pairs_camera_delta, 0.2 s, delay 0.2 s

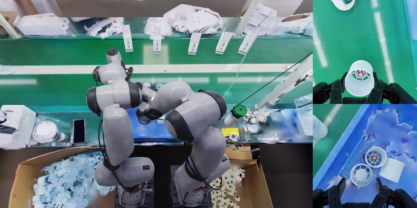R -29 32 1257, 21 33 92, 52 76 -39, 68. L -262 -145 1375, -1 46 89, -23 86 -45, 55. Camera 1220, 1 -46 -89

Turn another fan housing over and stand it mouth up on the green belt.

R: position x=+4 y=+6 z=+13 rotation rx=+0.1 ry=-0.1 rz=+0.0 grip=-1 | L: position x=-2 y=+4 z=+8 rotation rx=+0.0 ry=+0.1 rz=+0.0 grip=-40
